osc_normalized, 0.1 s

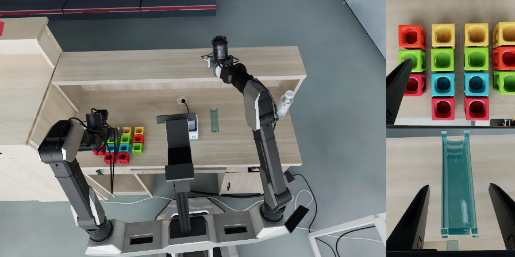R 599 -206 344, 87 -9 -49, -11 -99 0, 61. L 391 316 158, 64 -6 -76, -10 -100 0, 105. Camera -190 -30 1108, 50 -3 -87, -10 -99 -2

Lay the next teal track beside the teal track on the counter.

[0.005, 0.000, -0.028, 0.007, 0.022, 0.003, -0.16, 0.000, 0.000, 0.000, 0.000, 0.000, 0.000, -1.00]
